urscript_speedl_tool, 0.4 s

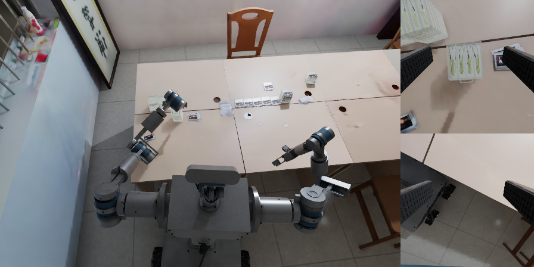R 466 1193 508, -3 97 22, 84 -9 53, 93. L -140 1263 910, 2 90 43, 100 0 -5, 92. Camera 1388, 1 87 49, 100 -2 0

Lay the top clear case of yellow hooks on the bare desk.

speedl(in_tool([0.000, 0.000, 0.000, 0.00, 0.00, 0.00]), a=5) # right
rq_move(1) # right
speedl(in_tool([-0.024, 0.000, 0.025, 0.05, 0.00, -0.09]), a=5) # left
rq_move(3) # left
